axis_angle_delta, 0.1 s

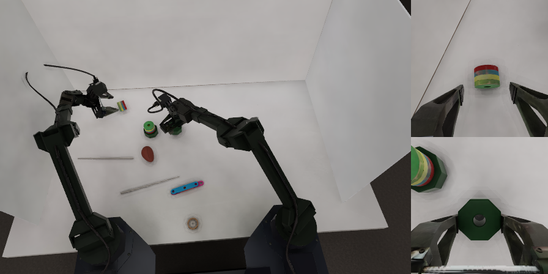R 472 77 31, 21 17 -96, 63 -78 0, 58. L 606 353 60, 38 -61 -70, -92 -35 -20, 63. Camera -146 -17 960, 51 -3 -86, -8 -100 -1

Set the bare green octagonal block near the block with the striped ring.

right position: -0.4 -0.4 -1.0; rotation: -0.62 0.77 -0.17 0.7; gripper: 4.6
left position: 0.9 -1.6 -2.5; rotation: -0.37 0.93 0.06 0.7; gripper: 6.4
